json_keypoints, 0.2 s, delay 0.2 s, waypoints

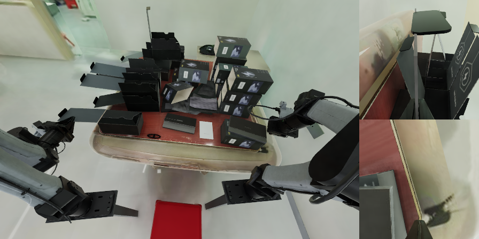R 214 -465 82, 29 -14 -95, -42 -91 0, 0. L 330 435 89, 97 -18 -14, 15 -1 99, 2. Camera -68 0 567, 61 -8 -79, -8 -100 4
{"right": {"points": [178.5, -448.5, 195.8, 218.0, -455.8, 82.3, 209.6, -473.9, 82.3]}, "left": {"points": [213.2, 456.9, 106.2, 331.5, 434.7, 99.8, 328.3, 434.9, 77.8]}}

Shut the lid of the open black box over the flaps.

{"right": {"points": [180.4, -436.3, 195.4, 221.0, -444.0, 82.3, 212.6, -462.2, 82.3]}, "left": {"points": [213.3, 457.3, 110.1, 333.7, 434.7, 118.7, 326.1, 434.9, 66.9]}}
